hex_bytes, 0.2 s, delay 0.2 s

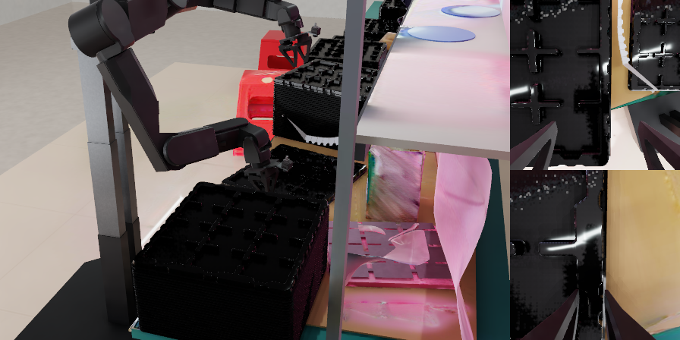R 39 875 1687, 22 96 -15, -55 0 -83, 25. L 158 607 2180, 26 94 -20, -54 -2 -84, 79. Base. Camera 899, 0 43 90, 100 0 0

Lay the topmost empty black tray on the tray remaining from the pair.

7E48098007F87D581190C800800800800800800331800800800
